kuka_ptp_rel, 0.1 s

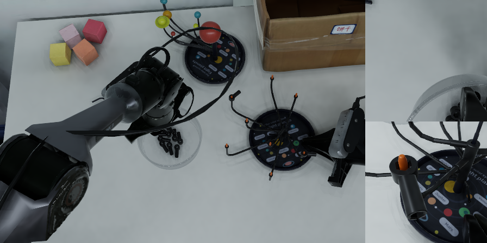R joints -6 130 -48 -83 -58 13, 355 -159 16, 31 79 -52, 93 -36 0, 0. L joints -27 128 -88 13 52 -81, 400 125 23, 12 13 -98, 70 -72 -1, 14. Camera 20 -23 884, 40 11 -91, 2 -99 -11

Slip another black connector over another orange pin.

L: PTP_REL {A1 0.03, A2 0.01, A3 -0.05, A4 0.00, A5 0.03, A6 0.04}
L: GRIP(13.1)
